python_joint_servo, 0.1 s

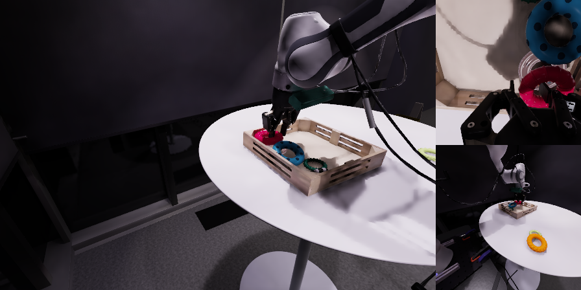R joints 3 39 5 -88 -9 134 14, 738 88 43, 14 -2 -99, 0 100 -2, 49. Camera 268 555 353, 78 -40 -47, -48 -88 -4
arm.servo_j([0.055, 0.688, 0.092, -1.543, -0.161, 2.347, 0.244])
arm.gripper.move(0.049)

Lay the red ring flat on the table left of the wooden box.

arm.gripper.move(0.009)
